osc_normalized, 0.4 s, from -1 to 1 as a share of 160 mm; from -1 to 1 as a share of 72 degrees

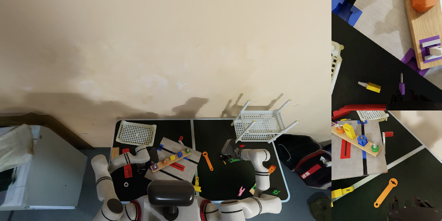R 345 -332 153, 30 32 -90, 84 -53 9, 43. L 272 197 50, -3 16 -99, -98 -21 0, 22. Camera -12 21 1329, 50 0 -87, 0 -100 0

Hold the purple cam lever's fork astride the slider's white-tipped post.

[0.000, 0.000, 0.000, 0.000, 0.000, 0.000, -0.39, -0.203, 0.009, 0.163, -0.105, 0.029, -0.069, 0.30]
